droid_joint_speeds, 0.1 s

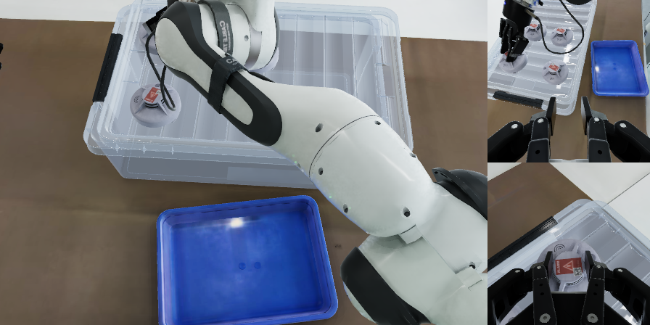R joints 55 52 -29 -49 45 138 -27, 679 231 264, 39 58 -71, 79 -61 -7, 45. L joints -20 -35 32 -123 -32 97 92, 421 397 431, 22 -72 -66, -97 -23 -7, 32. Camera 1 13 910, 50 4 -87, 7 -100 -1

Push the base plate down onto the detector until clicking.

[0.01, 0.01, 0.01, -0.04, 0.01, 0.05, -0.04, 0.94, 0.00, 0.00, 0.00, 0.00, 0.00, 0.00, 0.00, 0.63]
